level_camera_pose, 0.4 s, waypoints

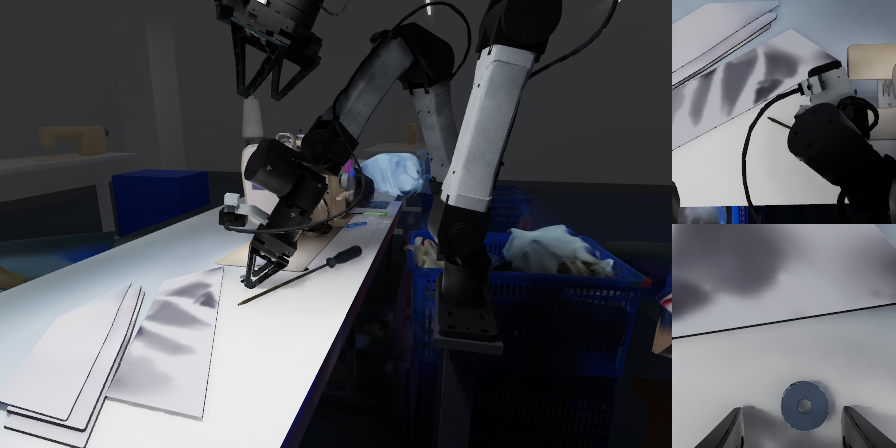R -139 251 632, -54 84 -5, -7 1 100, 46. L -96 -40 560, -44 89 11, 26 1 97, 98. Camera 265, 0 25 97, 100 0 0
R465563408446584495493501600046 L476490390456589511526501597098

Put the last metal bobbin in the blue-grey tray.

R463563409442582497494500600046
